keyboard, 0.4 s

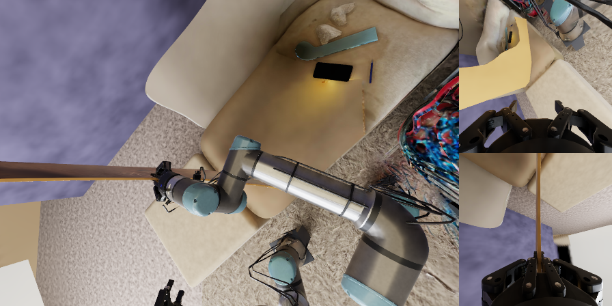R -560 596 -32, -90 42 14, -16 0 -99, 8. L -594 771 -473, -9 74 67, 3 67 -74, 88. Camera 1207, -42 90 7, 91 42 0

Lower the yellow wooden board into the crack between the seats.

R> a40 f2 w7 i1 e15 j1 x8 L> f15 s1 x1
